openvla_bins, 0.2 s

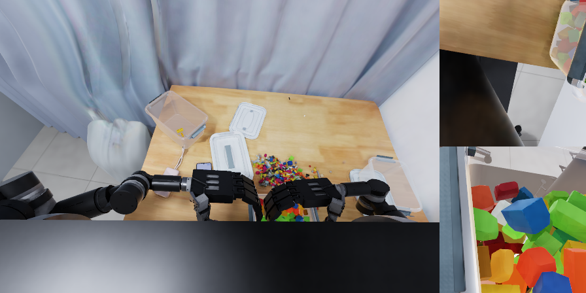R 304 290 710, -50 72 -47, -68 1 74, 106, tips -35 85 167, 35 199 218, 32 226 194, 33 244 162. L 22 245 638, 49 78 -39, -68 5 -74, 107, tips -30 -94 161, 31 -207 205, 24 -232 180, 23 -249 148. Base. Camera 914, 0 -50 -86

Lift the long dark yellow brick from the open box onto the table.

129 127 129 128 127 127 231 128 128 128 128 128 128 128 128 128 128 128 128 128 128 128 128 128 128 222 128 128 128 128 128 128 128 128 128 128 128 128 128 128 128
